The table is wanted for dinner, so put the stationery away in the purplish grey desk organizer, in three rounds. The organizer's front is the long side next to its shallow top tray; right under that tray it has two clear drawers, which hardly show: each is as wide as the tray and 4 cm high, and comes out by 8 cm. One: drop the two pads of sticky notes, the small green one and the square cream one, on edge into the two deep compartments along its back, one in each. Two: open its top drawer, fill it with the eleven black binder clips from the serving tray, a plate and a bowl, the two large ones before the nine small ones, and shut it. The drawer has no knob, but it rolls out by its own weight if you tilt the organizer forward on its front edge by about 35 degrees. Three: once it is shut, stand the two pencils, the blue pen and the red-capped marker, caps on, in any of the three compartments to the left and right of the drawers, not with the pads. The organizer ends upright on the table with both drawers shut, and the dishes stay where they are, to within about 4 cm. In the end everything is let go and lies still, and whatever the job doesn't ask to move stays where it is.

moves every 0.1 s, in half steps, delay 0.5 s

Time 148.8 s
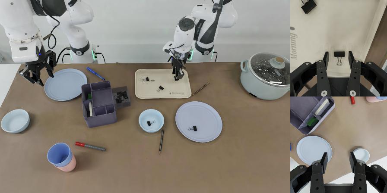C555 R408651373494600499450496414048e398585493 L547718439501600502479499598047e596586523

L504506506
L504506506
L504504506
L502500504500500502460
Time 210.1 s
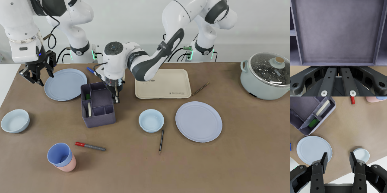C555 R408651373494600499450496414048e398585493 L466713391491600498476500597000e565615460

L559430514
L557394516
L555372518502500500500
L577396521504496490500
L599430520509492480500
L633478519513484470532
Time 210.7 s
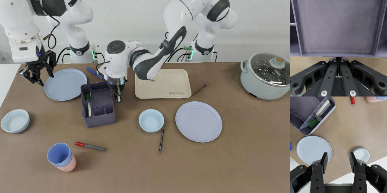C555 R408651373494600499450496414048e398585493 L470710391492600498476500597000e568612462

L657510516517478465532
L674528513520472461530
L680530511520470459516
L682526511520468457500
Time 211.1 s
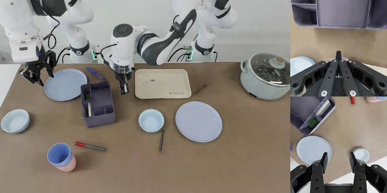C555 R408651373494600499450496414048e398585493 L480693393496600497474502596000e574604468

L682522511520470457500
L682520511522470457500
L680520511522470457500
L672520509524472461500
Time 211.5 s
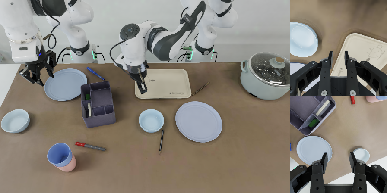C555 R408651373494600499450496414048e398585493 L503693395515599506464500593031e578600472

L660522506523474463500
L630522503521478469500
L606524500519480475500
L568524497515486483500
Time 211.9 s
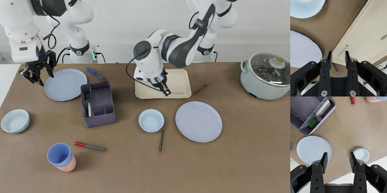C555 R408651373494600499450496414048e398585493 L532697397535591522450499587032e581599471

L544520494511490486500
L518514491504494492500
L502508488502498494500
L494506488
